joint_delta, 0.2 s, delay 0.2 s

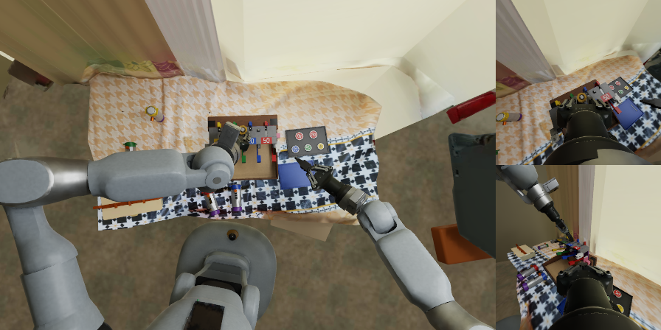R joints 19 21 -94 96 72 20 -25, 506 -177 186, 49 80 -34, 85 -53 0, 0. L joints -30 -59 81 -102 -141 16 -57, 566 15 202, 53 -13 -84, -26 -97 -2, 32. Camera 364 -40 1082, 10 2 -99, 18 -98 0

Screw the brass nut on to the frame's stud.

L494529509498558571581493
